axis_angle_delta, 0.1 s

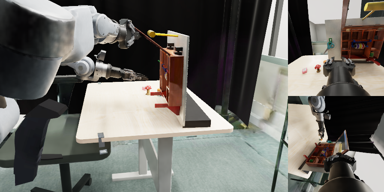R 476 180 342, 59 80 -14, 8 11 99, 0. L 539 436 128, 98 -4 -21, -3 -100 1, 39. Camera 350 -734 406, 15 94 -30, 99 -15 0

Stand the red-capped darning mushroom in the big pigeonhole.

left position: 0.0 5.8 -1.4; rotation: 0.54 -0.14 0.83 1.0; gripper: 3.9
